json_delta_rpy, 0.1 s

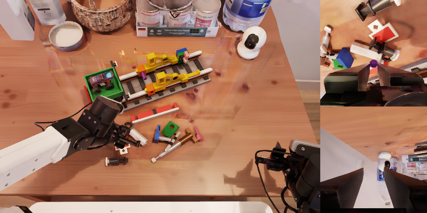R 213 -336 149, 80 -14 -58, 18 98 0, 31. L 267 84 66, 35 -36 -86, 42 89 -19, 11. Camera 3 -4 784, 45 -2 -90, 2 -100 3

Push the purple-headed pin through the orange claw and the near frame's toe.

{"right": {"grip": 0.35}, "left": {"position": {"x": 3.8, "y": -6.7, "z": 0.0}, "rotation": {"roll": 2.3, "pitch": 0.7, "yaw": 3.3}, "grip": 0.00}}
